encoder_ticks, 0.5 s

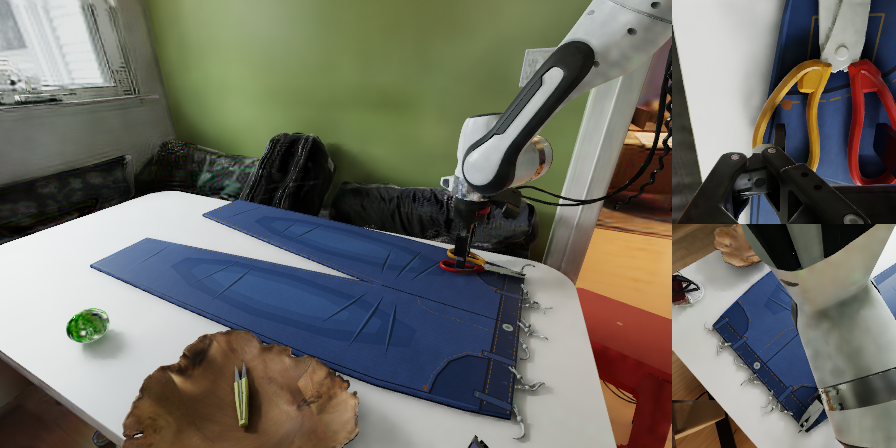R joints -16 39 5 -113 -5 152 -29, 591 -111 21, -1 -1 -100, -37 93 0, 67. Camera 240 560 452, 71 -56 -43, -62 -78 -3
1869,2493,2107,768,1986,3782,1717,67

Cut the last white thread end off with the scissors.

1864,2493,2112,769,1990,3784,1711,44
